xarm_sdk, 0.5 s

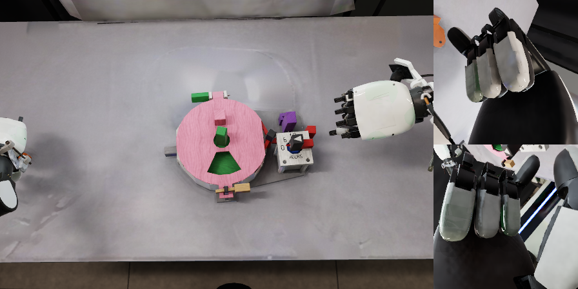R 429 -239 151, -17 15 -97, 5 -98 -16, 16, tips 32 90 72, 37 51 75, 25 72 2, 41 69 -11, 56 66 -23. L 392 483 50, -1 0 -100, 98 19 -1, 33, tips 28 -103 74, 32 -48 81, 11 -76 7, 25 -76 -5, 41 -76 -18. Camera 149 -4 856, 33 4 -94, 1 -100 -3
right.set_servo_cartesian([429.2, -239.2, 151.3, -170.4, 9.2, 4.7])
right.set_gripper_position(146)
right.move_thumb(32.3, 90.5, 71.7)
right.move_index(36.9, 51.4, 75.4)
right.move_middle(25.0, 71.8, 1.8)
right.move_ring(40.6, 68.6, -10.6)
right.move_little(56.1, 65.7, -22.8)
left.set_servo_cartesian([392.0, 483.2, 50.3, -179.5, -0.3, 100.8])
left.set_gripper_position(297)
left.move_thumb(28.2, -103.3, 74.1)
left.move_index(31.5, -47.9, 80.7)
left.move_middle(10.8, -76.4, 7.1)
left.move_ring(25.3, -76.4, -5.0)
left.move_little(40.6, -76.1, -17.7)

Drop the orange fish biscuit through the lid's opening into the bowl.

right.set_servo_cartesian([429.2, -239.3, 151.2, -170.5, 9.2, 4.6])
right.set_gripper_position(201)
right.move_thumb(32.3, 89.6, 71.5)
right.move_index(36.9, 51.9, 75.1)
right.move_middle(25.0, 71.8, 1.7)
left.set_servo_cartesian([410.7, 478.5, 30.0, -179.5, -1.1, 102.1])
left.set_gripper_position(363)
left.move_thumb(28.3, -102.6, 74.0)
left.move_index(31.5, -48.0, 80.7)
